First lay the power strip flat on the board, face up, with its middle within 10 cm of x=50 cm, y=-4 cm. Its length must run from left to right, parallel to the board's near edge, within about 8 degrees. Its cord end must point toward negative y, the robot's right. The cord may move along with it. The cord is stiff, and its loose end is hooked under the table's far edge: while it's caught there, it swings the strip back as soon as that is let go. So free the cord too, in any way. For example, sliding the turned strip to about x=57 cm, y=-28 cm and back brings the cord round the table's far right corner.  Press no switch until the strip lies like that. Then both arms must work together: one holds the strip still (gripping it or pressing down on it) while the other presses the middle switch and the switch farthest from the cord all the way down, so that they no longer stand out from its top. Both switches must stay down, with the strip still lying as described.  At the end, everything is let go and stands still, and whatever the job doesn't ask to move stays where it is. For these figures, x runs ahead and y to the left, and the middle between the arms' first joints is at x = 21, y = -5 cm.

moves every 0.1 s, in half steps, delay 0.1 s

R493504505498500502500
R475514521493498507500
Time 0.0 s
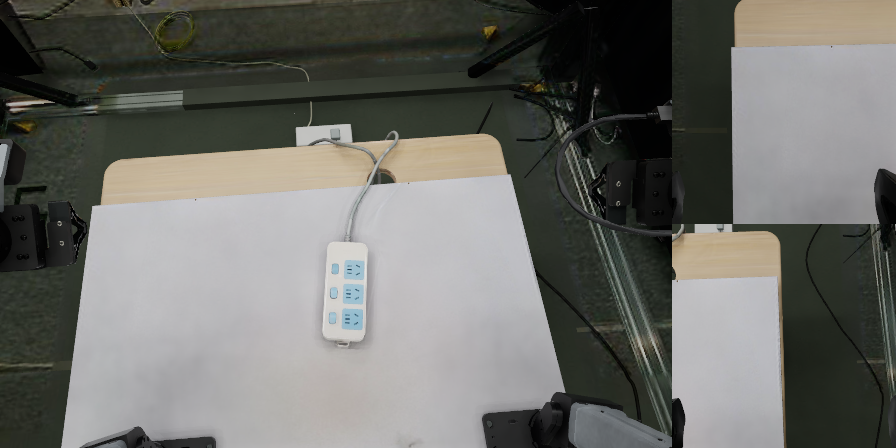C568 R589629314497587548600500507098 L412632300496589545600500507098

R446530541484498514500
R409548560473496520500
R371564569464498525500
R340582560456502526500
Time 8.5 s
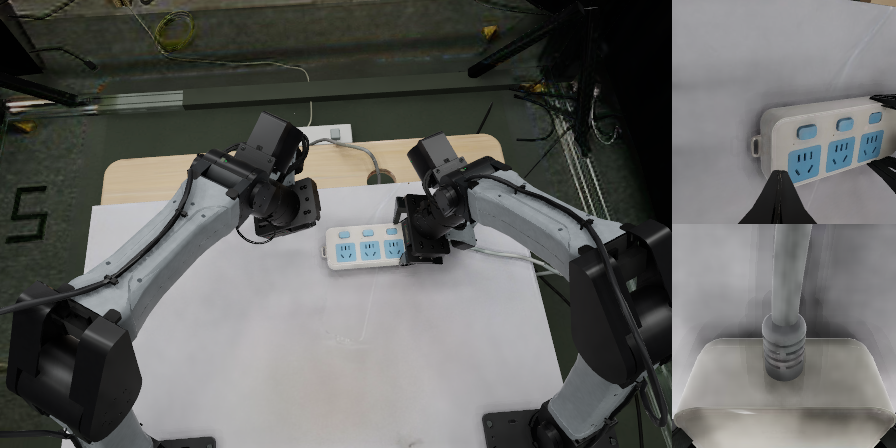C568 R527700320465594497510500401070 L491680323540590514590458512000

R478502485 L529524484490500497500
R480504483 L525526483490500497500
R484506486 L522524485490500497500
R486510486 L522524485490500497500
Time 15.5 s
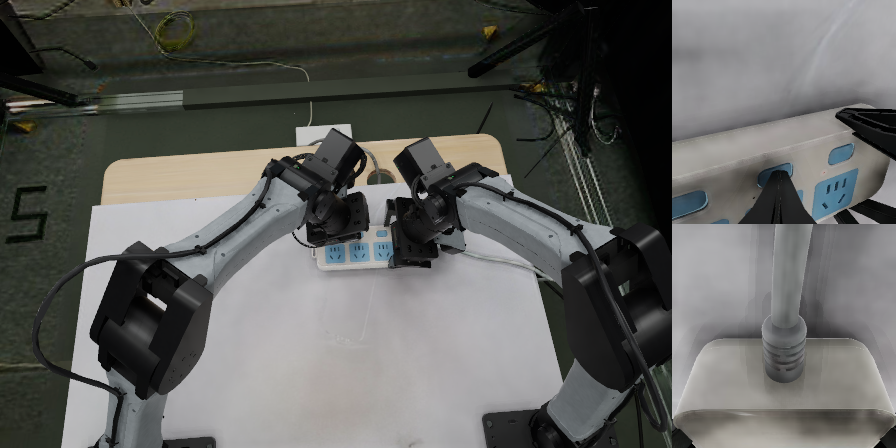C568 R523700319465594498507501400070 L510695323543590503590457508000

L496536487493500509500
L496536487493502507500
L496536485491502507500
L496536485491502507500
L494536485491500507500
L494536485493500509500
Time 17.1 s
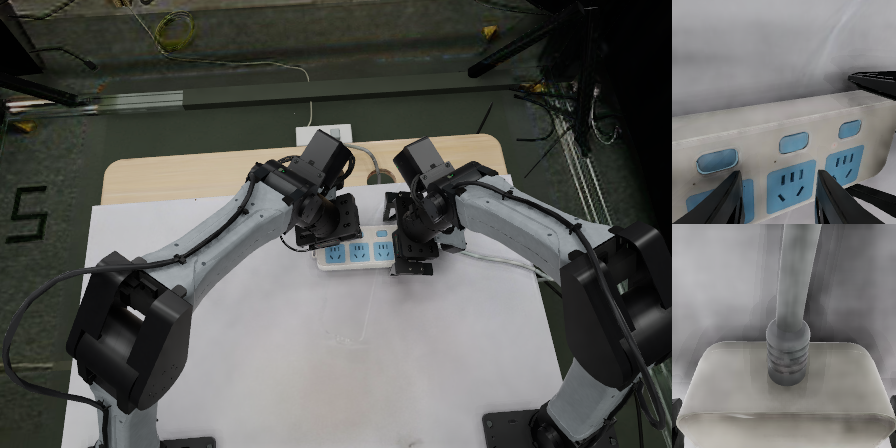C568 R524700319466594498509501400097 L504690321543590506590457511042

R514422504513508510500 L424404522518480490540
R524398503520510513500 L433416515515484492532
R530390502522512515500 L449426515515488494516
R535406497518512513500 L469438508513492496506
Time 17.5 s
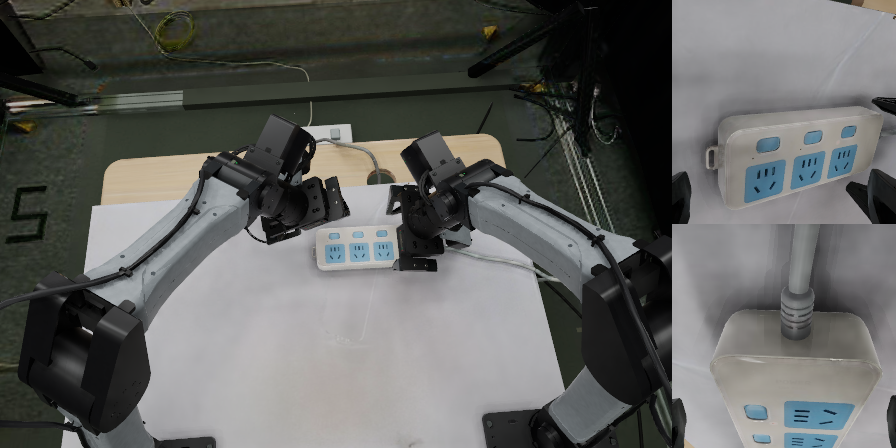C568 R525692320463593505507508401097 L494682325544588515587454517094

R529428492515510510500 L476450501509494495500
R522450489509508507500 L478454499508494497500
R520454489507508507500 L480454501509496495500
R517454492507508507500 L484454500509496495500
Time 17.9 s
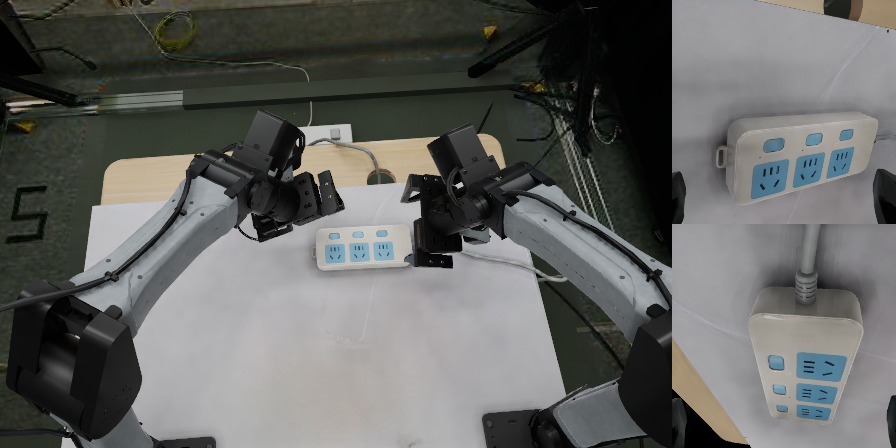C568 R529683321460591513503515401097 L491680326544588517587453518097

R517456492507508507500 L488456498509498495500
R515456492507506507500 L490456499509498495500
R514460490507506507500 L490456501509498495500
R514462490507506507500 L490454501509498495500
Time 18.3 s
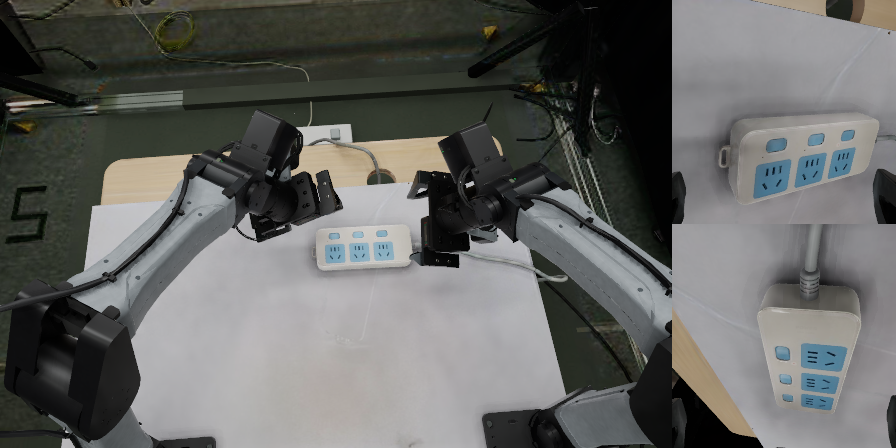C568 R531680321459590516501518402097 L491680326544588517586453518097

R514462490507506507500 L490454501509498495500
R511462493507506507500 L490454501509498495500
R509468493505506507500 L490454501509498495500
R507474493503504505500 L490454501509498495500
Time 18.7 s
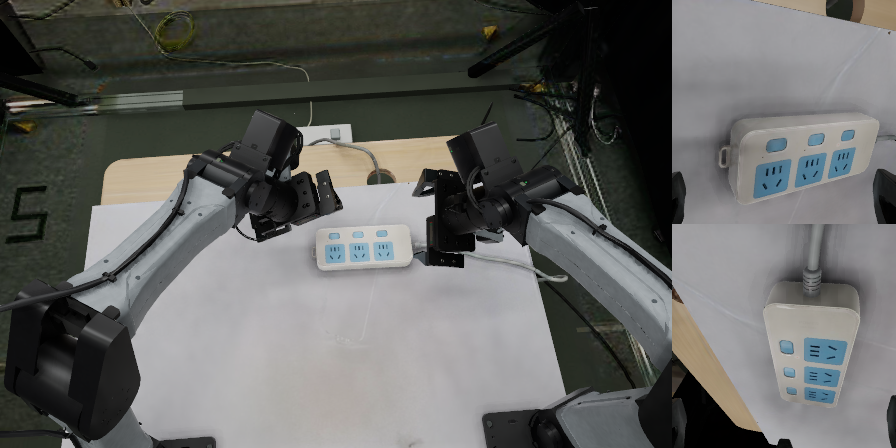C568 R532677321458589519499520402097 L491680326544588517586453519097

R505476491503504505500 L492458501509498495500
R505476491503504505500 L496472499505500497500
R503476492503504505500 L500492498
R503476492503504505500 L502504498
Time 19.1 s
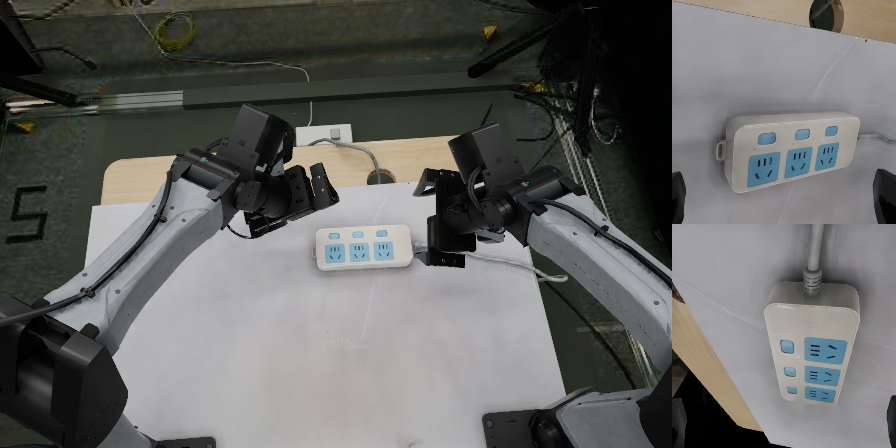C568 R532677321458589519499521402097 L489674326546586521585451517097

R503476492503504505500 L502504500
R503476492503504505500 L502504500
R503476492503504505500 L504502501
R503478492501504504500 L504504501
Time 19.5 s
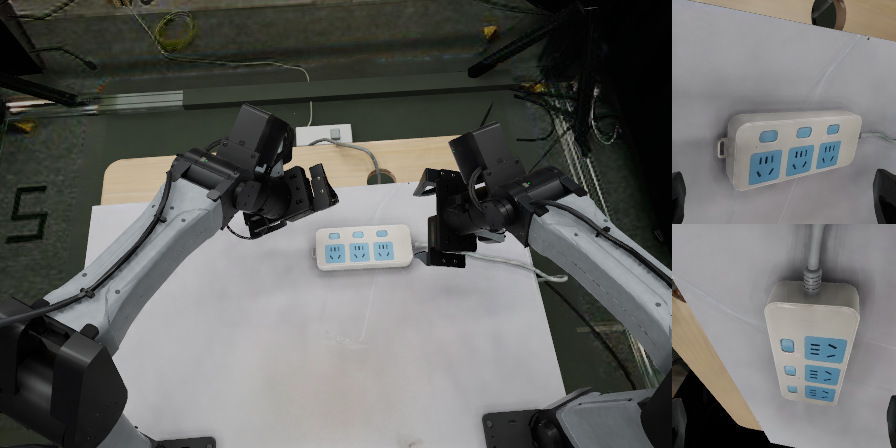C568 R532676320458588520499521402097 L489674326545587521585451518097

R503488494 L504502501
R503498496 L504502503
L504502503
L504502503
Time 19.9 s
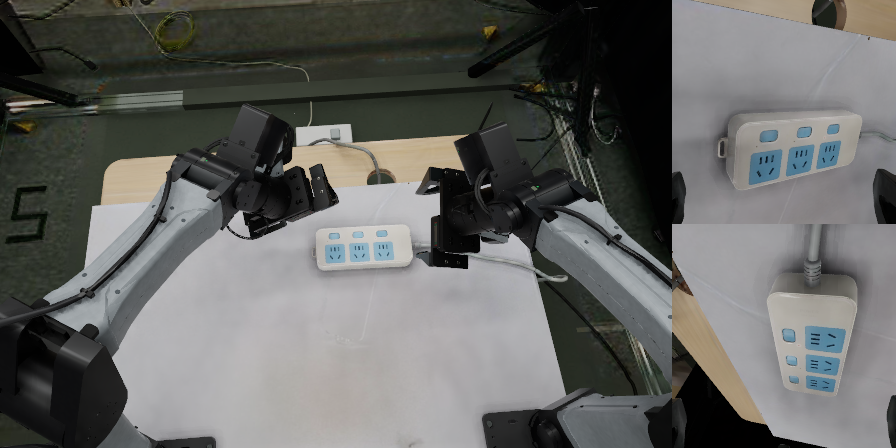C568 R533674320457588521498523403097 L489674326545587521585451518097

L504502503
L504502503
L504502503
L504502503
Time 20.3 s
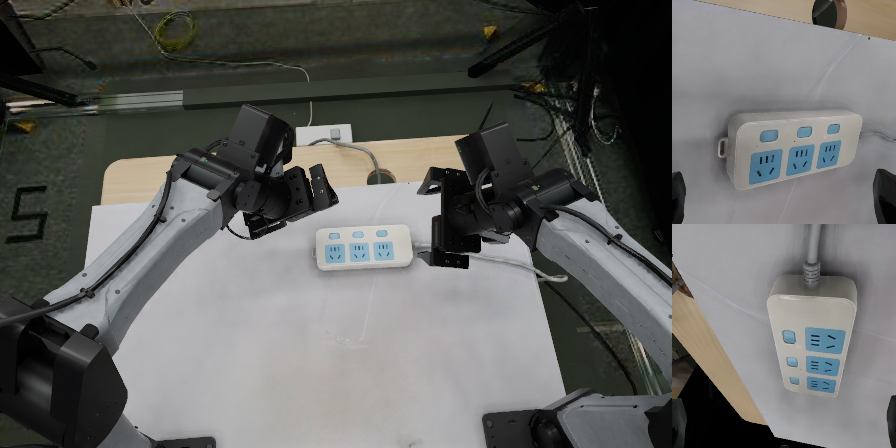C568 R533674320457588521497522403097 L489674326545587521585451518097

L504502503
L504502503
L504502503
L502502502
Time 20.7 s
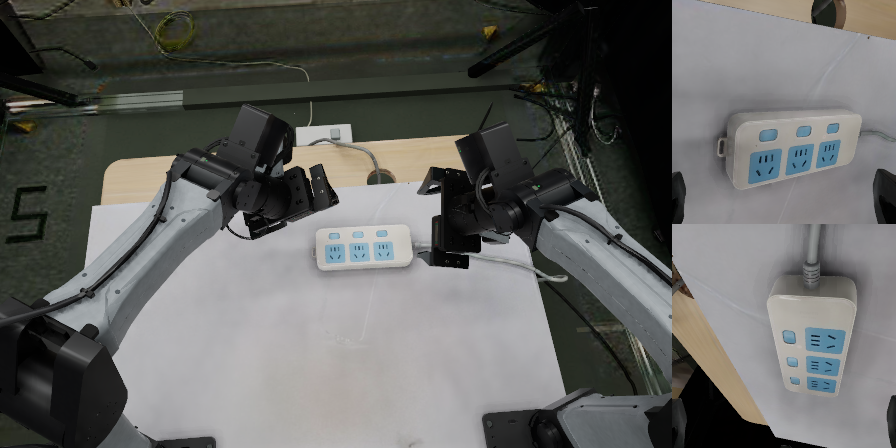C568 R533674320457588521497522403097 L489674326546587520585451518097

L502502502
L502504502
L502504502
L502504502
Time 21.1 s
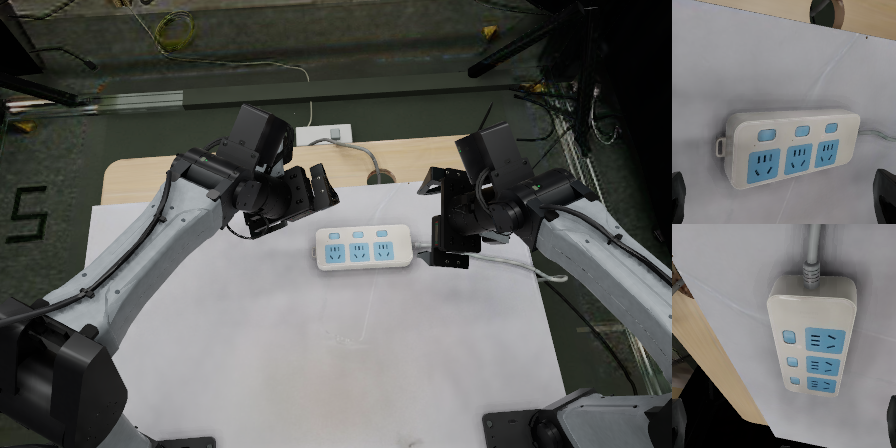C568 R533674320457588521497522403097 L489674326546586520585451518097

L502504502
L502506502
L500504502
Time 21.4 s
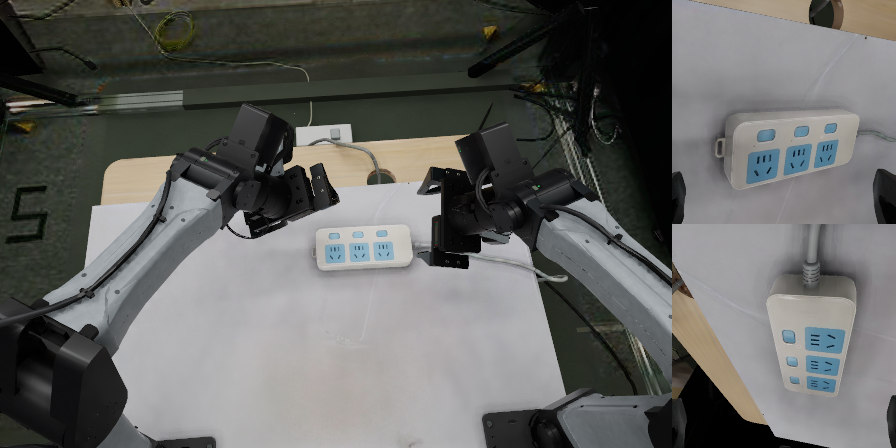C568 R533674320457588521497522402097 L489674326546586521585451518097

done
